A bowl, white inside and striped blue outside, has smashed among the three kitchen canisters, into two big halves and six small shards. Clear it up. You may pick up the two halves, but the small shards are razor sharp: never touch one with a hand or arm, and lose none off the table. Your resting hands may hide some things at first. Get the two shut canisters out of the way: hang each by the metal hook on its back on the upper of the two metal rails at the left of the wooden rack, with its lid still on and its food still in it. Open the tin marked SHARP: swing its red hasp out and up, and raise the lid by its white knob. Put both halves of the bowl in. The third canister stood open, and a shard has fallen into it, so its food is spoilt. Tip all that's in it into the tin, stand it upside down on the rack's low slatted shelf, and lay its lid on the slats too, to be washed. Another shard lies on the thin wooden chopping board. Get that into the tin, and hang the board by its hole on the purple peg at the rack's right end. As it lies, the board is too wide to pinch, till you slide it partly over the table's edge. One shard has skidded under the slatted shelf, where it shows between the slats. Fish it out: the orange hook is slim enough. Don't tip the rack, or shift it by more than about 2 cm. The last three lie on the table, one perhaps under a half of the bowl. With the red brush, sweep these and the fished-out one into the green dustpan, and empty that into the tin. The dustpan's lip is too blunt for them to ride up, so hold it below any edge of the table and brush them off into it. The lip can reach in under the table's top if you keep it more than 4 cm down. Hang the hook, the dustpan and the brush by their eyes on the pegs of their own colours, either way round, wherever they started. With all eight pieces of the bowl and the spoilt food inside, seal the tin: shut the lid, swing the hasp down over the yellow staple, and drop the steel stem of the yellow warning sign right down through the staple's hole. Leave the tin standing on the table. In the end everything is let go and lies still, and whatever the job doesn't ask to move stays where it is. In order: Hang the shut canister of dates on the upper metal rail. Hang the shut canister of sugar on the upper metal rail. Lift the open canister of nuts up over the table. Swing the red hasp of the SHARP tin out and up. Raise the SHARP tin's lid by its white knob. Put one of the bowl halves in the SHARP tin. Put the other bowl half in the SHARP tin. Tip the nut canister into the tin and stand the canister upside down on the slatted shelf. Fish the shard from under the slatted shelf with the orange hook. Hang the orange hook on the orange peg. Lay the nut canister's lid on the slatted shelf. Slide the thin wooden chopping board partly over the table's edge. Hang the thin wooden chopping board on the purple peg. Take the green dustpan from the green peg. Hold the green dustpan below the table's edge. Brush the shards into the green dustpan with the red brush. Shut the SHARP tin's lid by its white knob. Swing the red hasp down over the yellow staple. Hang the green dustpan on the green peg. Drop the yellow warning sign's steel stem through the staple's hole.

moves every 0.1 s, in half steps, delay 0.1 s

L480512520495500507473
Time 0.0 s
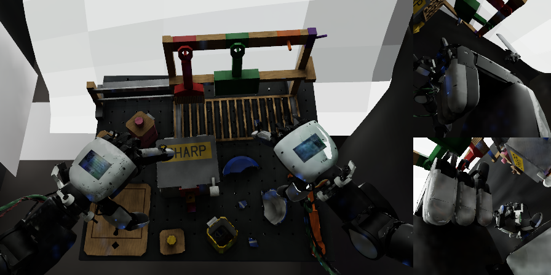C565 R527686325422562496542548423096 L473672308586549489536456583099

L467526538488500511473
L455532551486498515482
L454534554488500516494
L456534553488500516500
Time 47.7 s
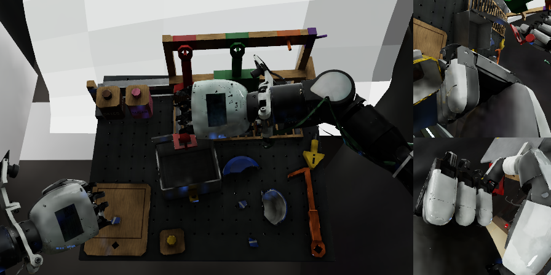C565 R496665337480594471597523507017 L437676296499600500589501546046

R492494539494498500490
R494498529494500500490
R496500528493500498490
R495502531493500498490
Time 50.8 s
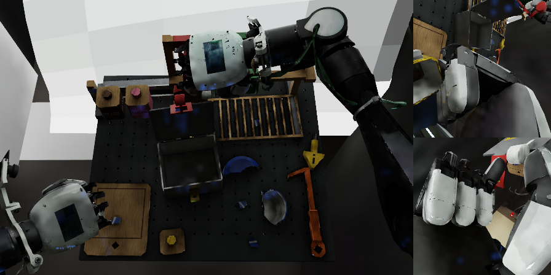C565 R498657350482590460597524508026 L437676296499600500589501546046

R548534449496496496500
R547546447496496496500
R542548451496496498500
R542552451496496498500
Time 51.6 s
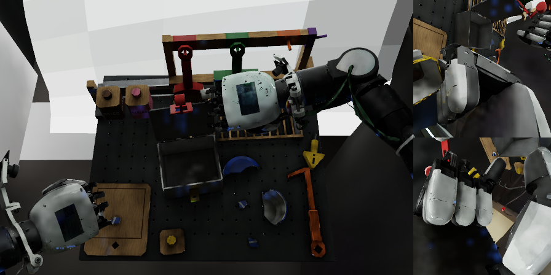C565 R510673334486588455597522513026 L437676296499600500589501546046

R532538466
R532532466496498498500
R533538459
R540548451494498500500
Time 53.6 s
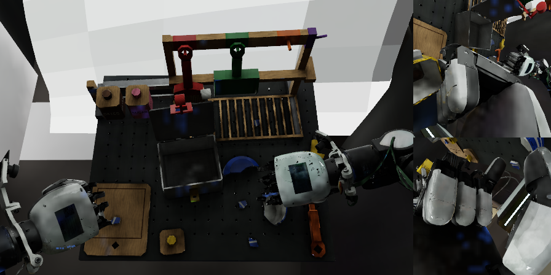C565 R534698309489585449597520513026 L437676296499600500589501546046

R503500495
hold
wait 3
R501512499499500501496
R501522499
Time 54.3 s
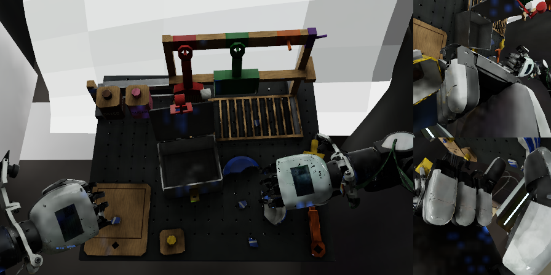C565 R534698308488585448597521513026 L437676296499600500589501546046

R503528500
R500524500
R497520500
R499518499
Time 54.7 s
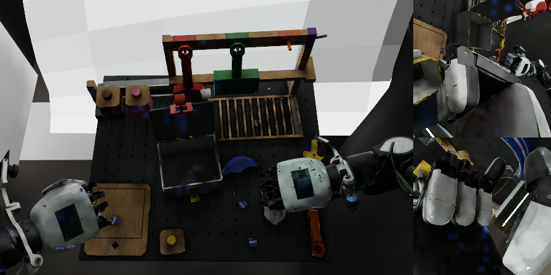C565 R535702308489585448597521513026 L437676296499600500589501546046

R499518499
R499518499
R497516500
R499508501
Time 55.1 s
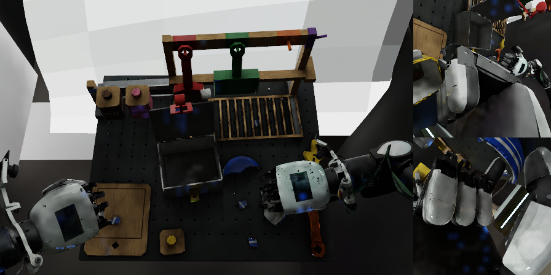C565 R535705308489585448597521513026 L437676296499600500589501546046

hold
hold
hold
R499502499501500501475
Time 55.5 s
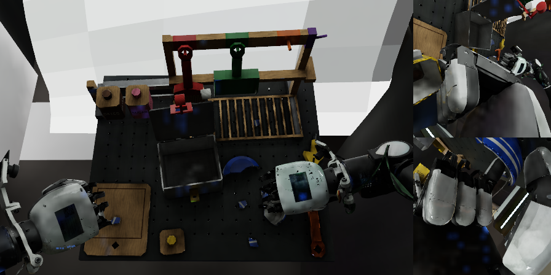C565 R535706308489585448597521513026 L437676296499600500589501546046

R500502500501500501475
R500502497500500500487
R499500499
hold
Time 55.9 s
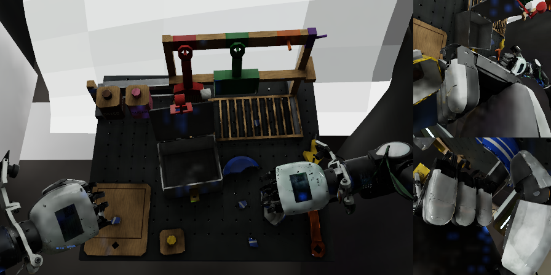C565 R535706308488585448597521513004 L437676296499600500589501546046

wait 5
R500478500
R500454500
R488436505
R478428512
R451430523
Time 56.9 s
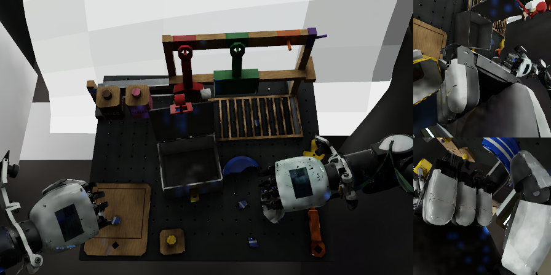C565 R533696308490584447597520513004 L437676296499600500589501546046

R428432530
R420450531504502502500
R416466526503504503500
R427478520
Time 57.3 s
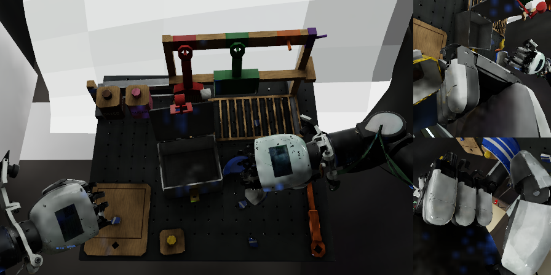C565 R520686314487584448597521510004 L437676296499600500589501546046

R427488520501506501500
R424494523501510501500
R427498520501510501500
R424500517501510501500
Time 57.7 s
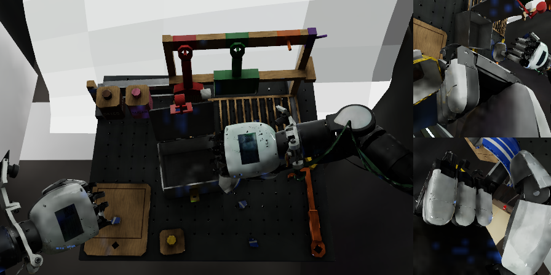C565 R508685319484585450598521504004 L437676296499600500589501546046

R424504517500510500500
R427504514499510501500
R450502507
R460500506500504500500
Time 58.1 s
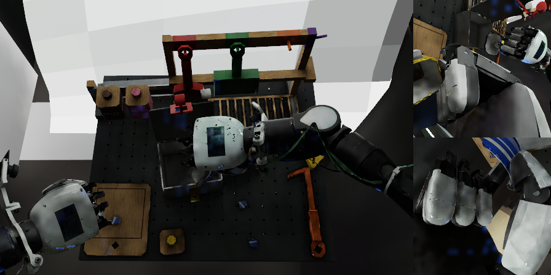C565 R495686321481585450598521498004 L437676296499600500589501546046

R464500511500506500500
R467500514500506500500
R470502508500504500500
R474500507
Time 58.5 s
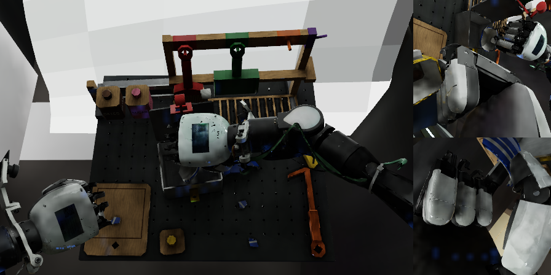C565 R490686324479585451598521494004 L437676296499600500589501546046

R478500506500502500500
R481500506500504500500
R483500505
R483500505499504501500
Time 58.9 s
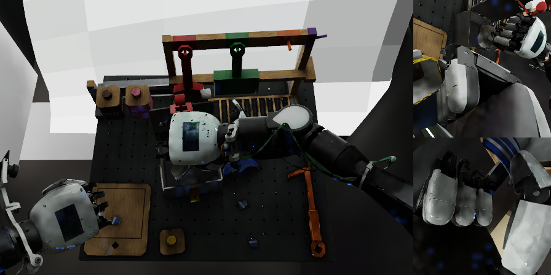C565 R487687324478585452598520492004 L437676296499600500589501546046

R484500503
R490500504
R496500501
hold
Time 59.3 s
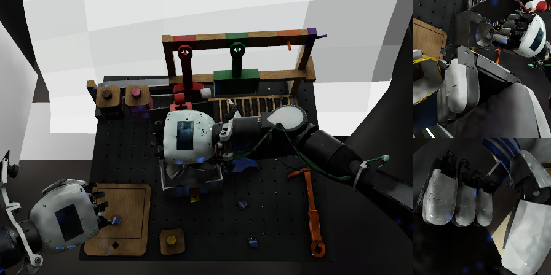C565 R485687325478584451597521491004 L437676296499600500589501546046

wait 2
R500522503
R500540503
R501538501
R501534499
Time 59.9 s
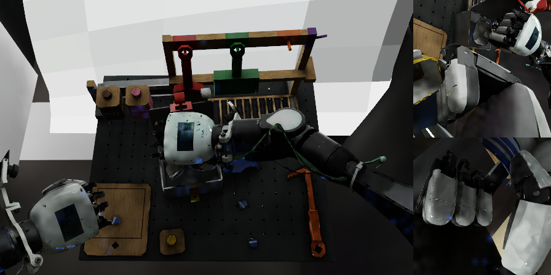C565 R485692326477585452597521490004 L437676296499600500589501546046

R499530499
R497526497
R497520497
R499516499
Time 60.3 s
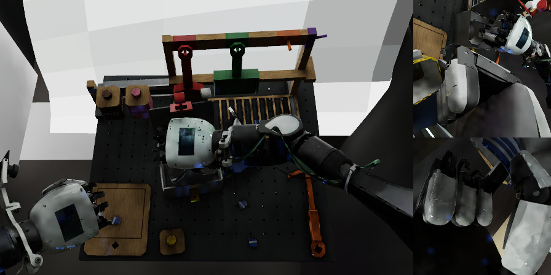C565 R485696326477585452597521490004 L437676296499600500589501546046

R499514499
R499516499
R499516499
R499518499
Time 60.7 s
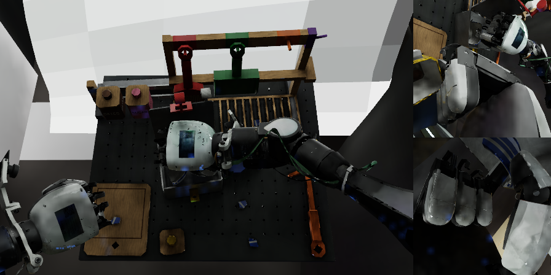C565 R485699326477585452597521490004 L437676296499600500589501546046

R499510499
R499506499
hold
hold
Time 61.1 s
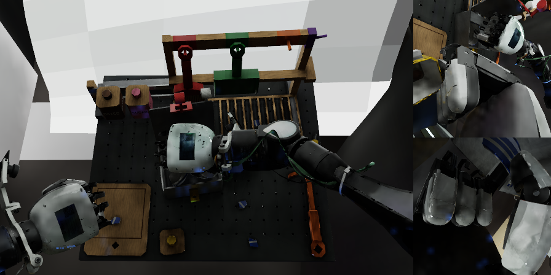C565 R485700326477584452597521490004 L437676296499600500589501546046

hold
R499500499500498500520
R500500500500500500520
R500500500500500500513
R501500499500500500509
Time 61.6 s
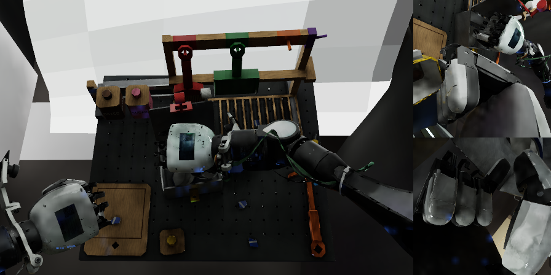C565 R485700326477584452597521491012 L437676296499600500589501546046

R501500499500500500507
R501500501500500500505
R501500501500500500505
hold
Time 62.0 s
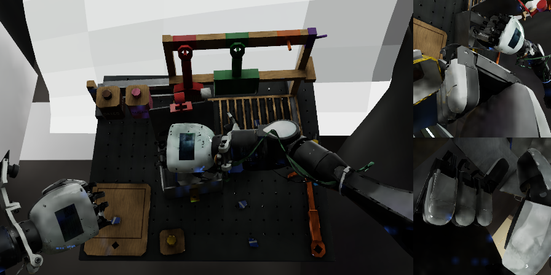C565 R485700326477584451597521491014 L437676296499600500589501546046

R503474492516504497500
R504448483531506496500
R517440471536500498500
R533450474534496496500
R555468480534492493500
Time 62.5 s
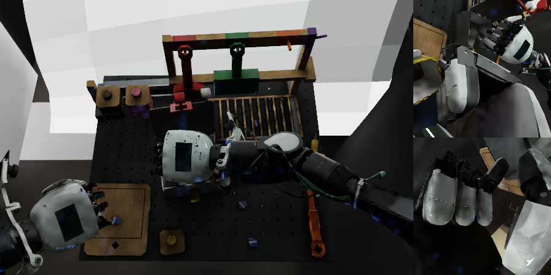C565 R485691322479594473598521496015 L437676296499600500589501546046

R567482485533486492500
R572488484532484490500
R569490484532482490500
R562492479530482492500
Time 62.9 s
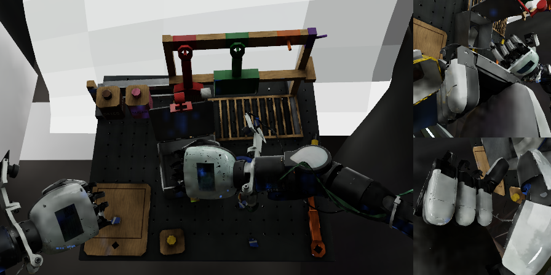C565 R497688320486599495598514512015 L437676296499600500589501546046

R558494481530482495500
R558500483529480493500
R556504488527480492500
R555516499529478493500
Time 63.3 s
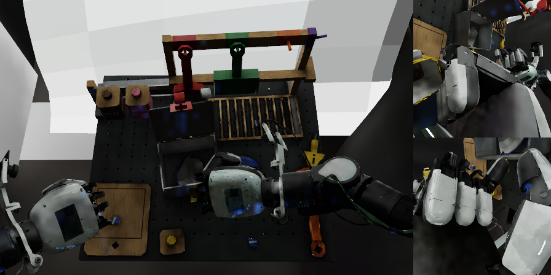C565 R507687318489598516596506528015 L437676296499600500589501546046

R555528507529478493500
R557546519524480494500
R552550526520484495500
R544546522516488497500
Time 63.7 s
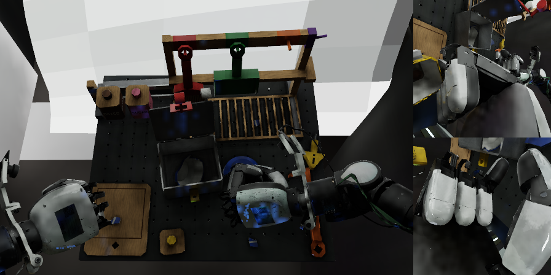C565 R517693320488593534590496543015 L437676296499600500589501546046

R529536514513488499500
R522530510508490500500
R519526510506494500500
R518522508506496500500
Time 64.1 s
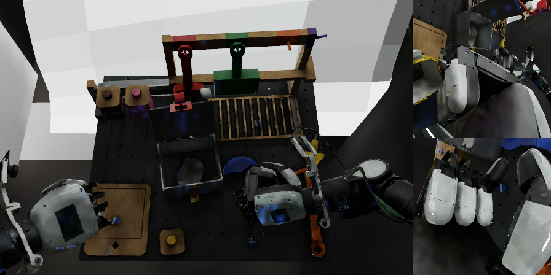C565 R522698323486590541587492548015 L437676296499600500589501546046

R514516506506496500500
R511514503503496500500
R511514503503496500500
R511514503504496499500
